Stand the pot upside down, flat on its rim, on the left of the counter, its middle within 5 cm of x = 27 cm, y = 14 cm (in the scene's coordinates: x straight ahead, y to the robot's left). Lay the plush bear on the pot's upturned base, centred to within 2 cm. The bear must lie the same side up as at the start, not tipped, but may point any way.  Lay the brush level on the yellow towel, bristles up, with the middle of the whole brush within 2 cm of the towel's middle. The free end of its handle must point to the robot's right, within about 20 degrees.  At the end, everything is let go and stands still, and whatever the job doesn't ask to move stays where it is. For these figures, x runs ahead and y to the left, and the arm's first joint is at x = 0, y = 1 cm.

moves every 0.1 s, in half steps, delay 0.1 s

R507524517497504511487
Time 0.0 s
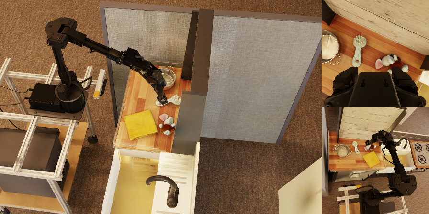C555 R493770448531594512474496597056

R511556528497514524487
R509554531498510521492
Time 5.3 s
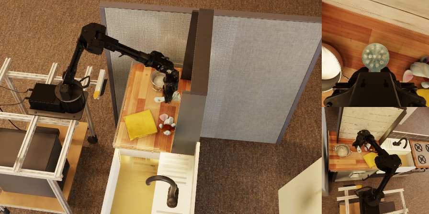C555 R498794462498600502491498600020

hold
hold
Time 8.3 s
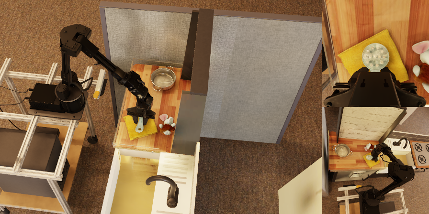C555 R478796440494600500403494522020

R493512496499500502523
R493510496501500502519
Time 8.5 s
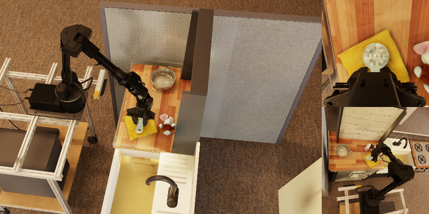C555 R478797440493600500403494522030

R493510496
R493510496
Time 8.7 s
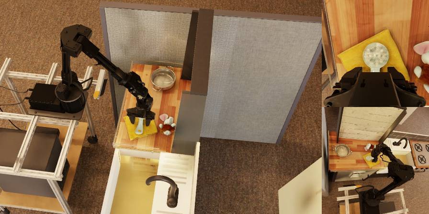C555 R478797440494600500403494522041

R493508498
R495504497
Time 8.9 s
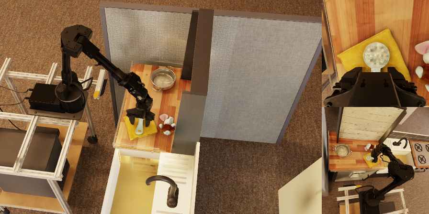C555 R477798440493600500403493522041

R498502499
hold
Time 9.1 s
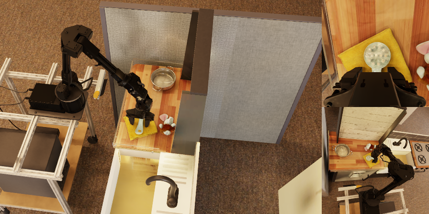C555 R477798440493600500403493522041

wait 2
R502470501
R507438504
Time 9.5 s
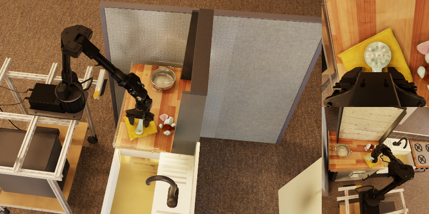C555 R477798440492600500403492522041

R514442519513504496515
R526454530524508484515
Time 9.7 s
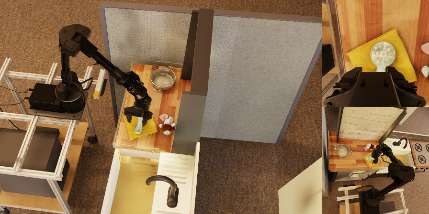C555 R475794441489599503403489522044

R526474542533512484508
R524484545535512485500
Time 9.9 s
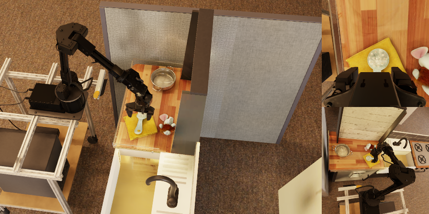C555 R477792444494599513403491524054

R525488547537512484500
R523488547537512484500
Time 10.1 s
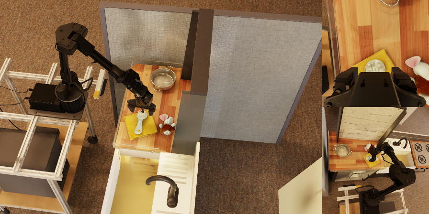C555 R480790449501597525404494527055

R521492548538512486500
R520494550538512486500
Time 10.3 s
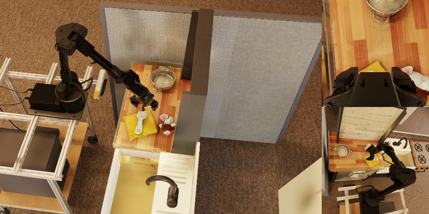C555 R483789453509593536405498530055

R516498552540510488500
R514500552541510490500
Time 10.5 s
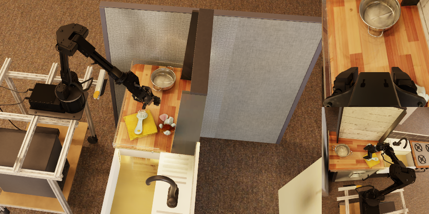C555 R485788458516586548406499533055

R513500550537510491500
R511500543531508493500
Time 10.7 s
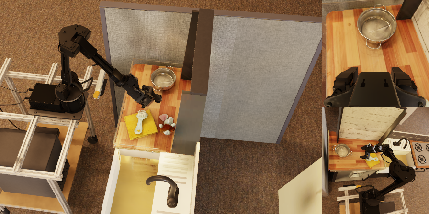C555 R487789463523577560407499537055

R507500536525506494500
R504498526516502497500
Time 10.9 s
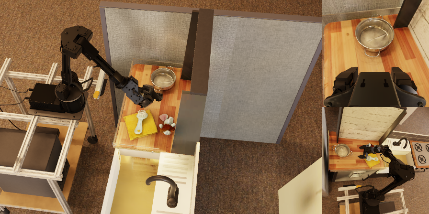C555 R488789465526572564408499539055

R503498522514500498500
R505494524515502495500
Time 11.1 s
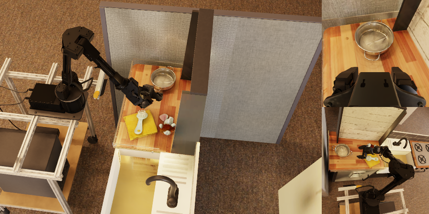C555 R489789466528569567409498541055

R503496524516502497500
R503496524516500497500
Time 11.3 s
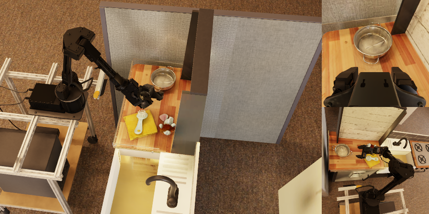C555 R489789468531566569409498542055

R506496525515500495500
R504498526514500498500
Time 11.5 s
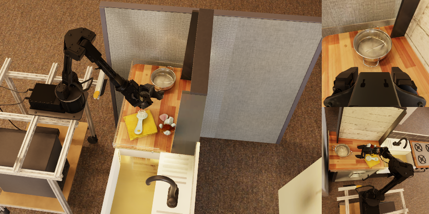C555 R490789469532562571410498543055

R503496522512500498500
R500496519508498500500
